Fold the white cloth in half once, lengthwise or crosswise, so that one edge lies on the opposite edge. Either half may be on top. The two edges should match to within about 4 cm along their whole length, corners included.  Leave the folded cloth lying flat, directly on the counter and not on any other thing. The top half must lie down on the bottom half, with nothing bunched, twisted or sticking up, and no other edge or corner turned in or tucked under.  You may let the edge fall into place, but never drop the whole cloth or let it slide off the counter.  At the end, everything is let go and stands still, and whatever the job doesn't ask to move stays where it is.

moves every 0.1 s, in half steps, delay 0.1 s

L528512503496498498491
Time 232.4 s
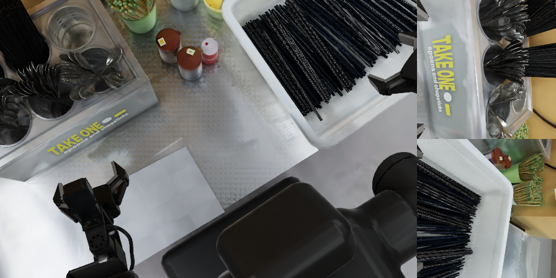C581 R589768339434558548560501580107e618750230 L436767278468556576592502538107e482762170

L555526503494498495491
L573532506491500491493
L544522502494500495500
L545520505496500494490e503496490
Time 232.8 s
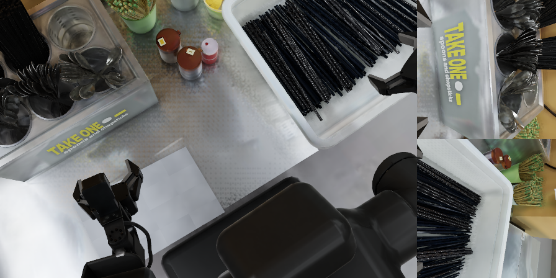C581 R589768339434558548560501580107e618750230 L445771278468561573592501539098e486762171

L555530501494496495490e508496488
L566538502490498493492
L547524504495500493500
L544524502495500493490
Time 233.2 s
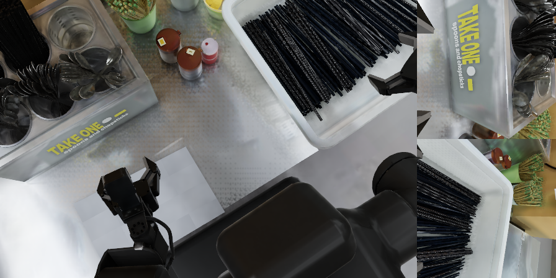C581 R589768339434558548560501580107e618750230 L457776279470565570591498541088e489762170

L553534502492498494490e505498494
L570540504491498491493e505498494
L540528500494500495500
L544528502494500495489
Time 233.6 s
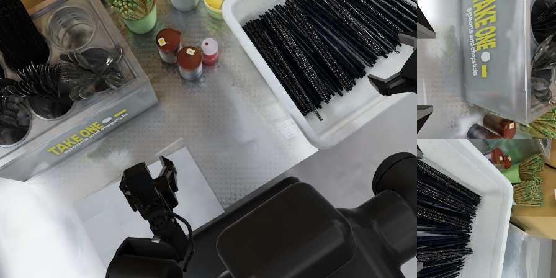C581 R589768339434558548560501580107e618750230 L465782280471569566590497543078e492761170

L553536502492498494489
L568544503489498490492e508500502
L542528501494498495500e487502500
L537530503494500495489
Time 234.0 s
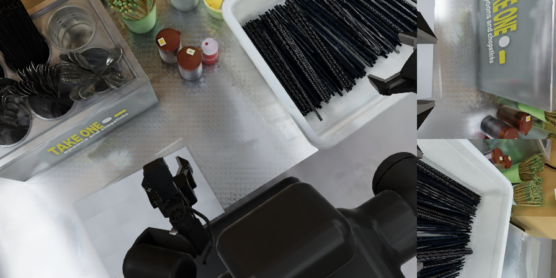C581 R589768339434558548560501580107e618750230 L475788280473574562589495545068e494761170

L547538504492498494489
L561546504491498491492e505502507
L542530501494500495500e486504502
L536532500493500496488
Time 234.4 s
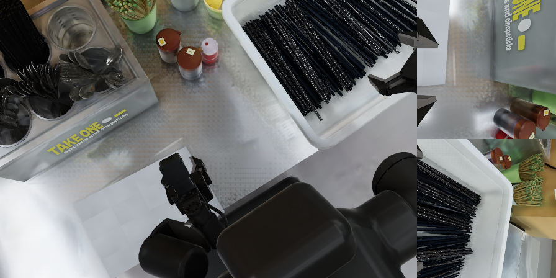C581 R589768339434558548560501580107e618750230 L485796280476579557588494546057e495761171

L545542505492498494488
L552548504491498491492e500504513
L535532502494498495500e481506511
L526526502495500497488
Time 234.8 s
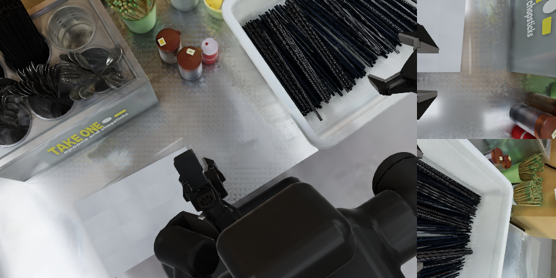C581 R589768339434558548560501580107e618750230 L492803281478582553587492549046e495762173

L526526502495500497488
L524526501496498496492e483506512
L519520503496498496500e472508511
L513518502
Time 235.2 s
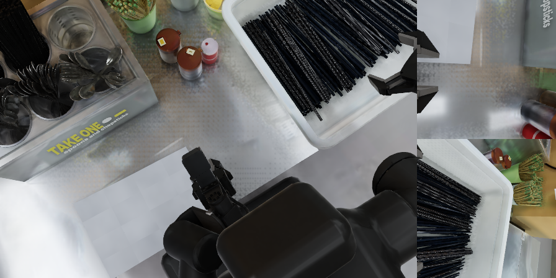C581 R589768339434558548560501580107e618750230 L497808281480584550586491550035e493763174

L512512504
L509512500498500499500
L509510500e470506510
L508508502498498499500e462506512
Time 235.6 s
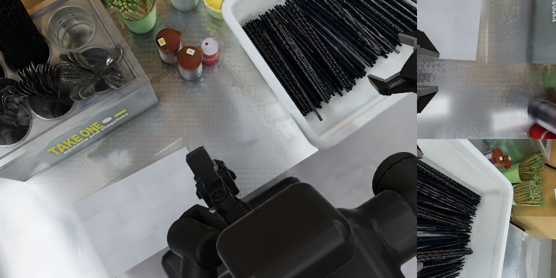C581 R589768339434558548560501580107e618750230 L500811281481585548586491550035e491763175

L506510501
L510508503498502499500
L504506500
Le488502505
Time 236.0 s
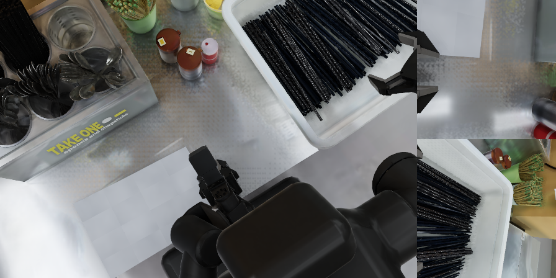C581 R589768339434558548560501580107e618750230 L501812281481586547586492550035e487764177

Le489502504
hold
hold
hold
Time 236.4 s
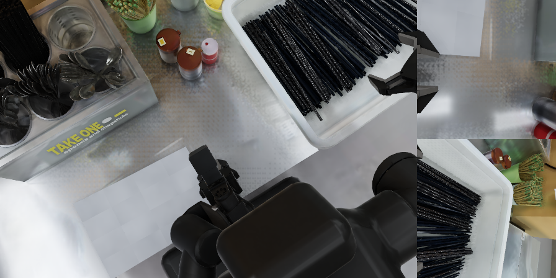C581 R589768339434558548560501580107e618750230 L501812281481586547586491550035e485764176

L484512487
L468522475
L467536472
L476542477
L488530485e474496489
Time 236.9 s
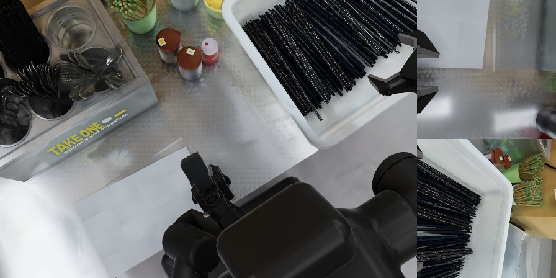C581 R589768339434558548560501580107e618750230 L496818277482586548586491550035e481763173

L495522493e479498498
L500522500
L500516500500500500465
L498506499500500500465
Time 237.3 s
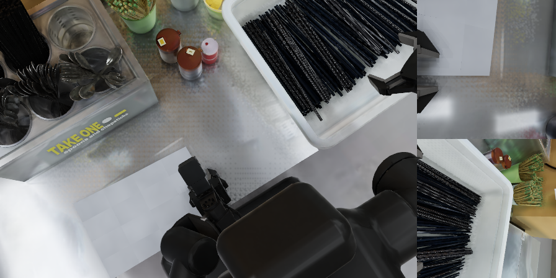C581 R589768339434558548560501580107e618750230 L495822277481586547586491550029e478762172

L502504496498500499477
L502504496498500499492
L502504496498500499492
L502504496498500499492
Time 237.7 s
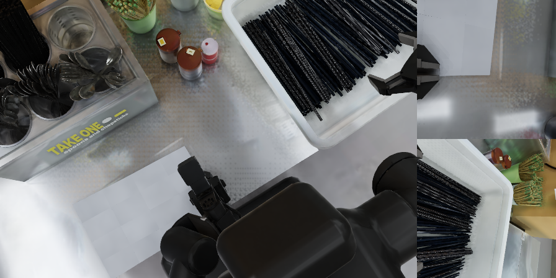C581 R589768339434558548560501580107e618750230 L495822277481586548586491551009e478763172

L498474495
L496444494
L496456500
L498486499
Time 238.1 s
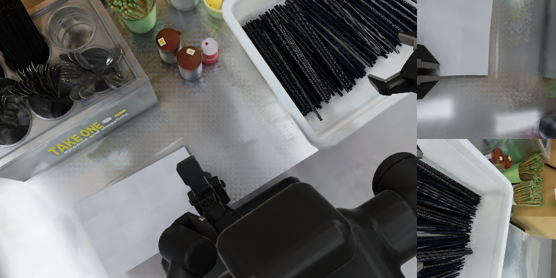C581 R589768339434558548560501580107e618750230 L495816276481586547586491551009e478762172

hold
hold
hold
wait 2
L486458493506502492492
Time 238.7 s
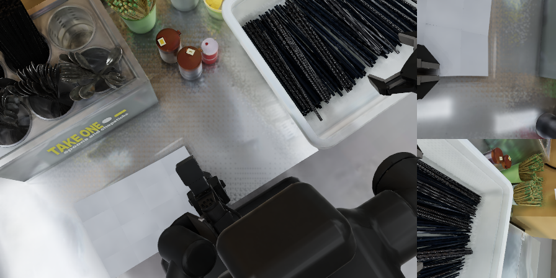C581 R589768339434558548560501580107e618750230 L495815276481586547586491551009e477762171

L471418486511502483492
L450404479514500480492
L440412472514500480492
L428424466512500481492
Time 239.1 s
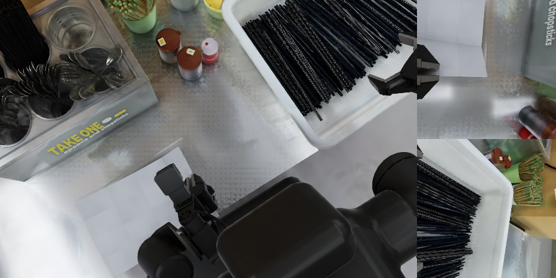C581 R589768339434558548560501580107e618750230 L489800272494584553584476548009e470757164

L419434461512498481492e442438433
L420454464512498486492e453432434
L427470463508498488492
L435478465506500488492
